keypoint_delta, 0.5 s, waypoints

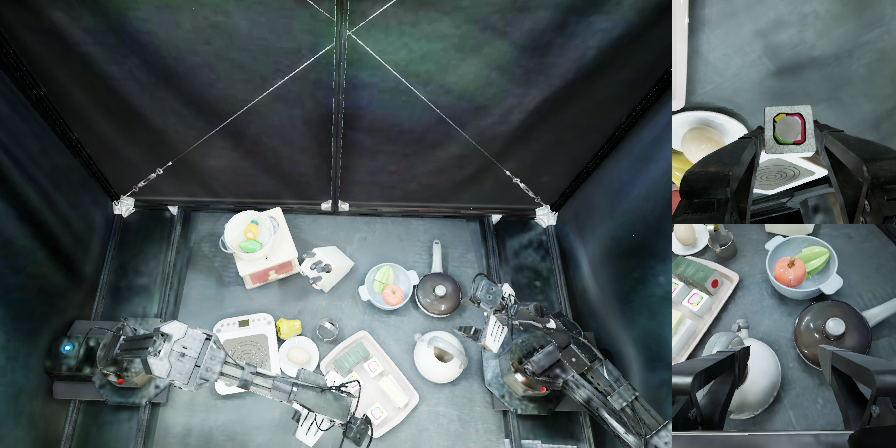R 305 1111 314, -66 70 27, 44 6 90, 59. L -57 1184 129, -35 93 12, -48 -7 -88, 36. Camera 1247, 1 90 44, 100 -2 0

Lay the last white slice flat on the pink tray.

R500500500 L522475558631509448604505379
